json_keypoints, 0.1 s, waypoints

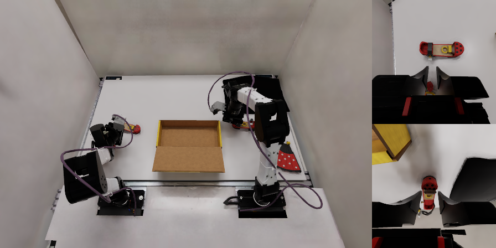R 390 -251 48, 7 -1 -100, 99 -16 7, 44. L 314 374 58, 87 -2 -49, -18 -94 -28, 24. Camera -209 2 946, 54 2 -84, 1 -100 -2
{"right": {"points": [381.4, -250.4, 167.4, 358.3, -246.4, 45.5, 420.9, -256.3, 49.9]}, "left": {"points": [209.7, 376.7, 117.2, 310.3, 353.8, 52.2, 318.0, 394.9, 64.3]}}

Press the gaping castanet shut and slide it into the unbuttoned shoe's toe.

{"right": {"points": [381.9, -250.6, 167.9, 359.6, -246.8, 45.8, 422.5, -257.1, 50.7]}, "left": {"points": [209.7, 376.8, 117.2, 310.3, 353.8, 52.3, 318.2, 394.9, 64.4]}}
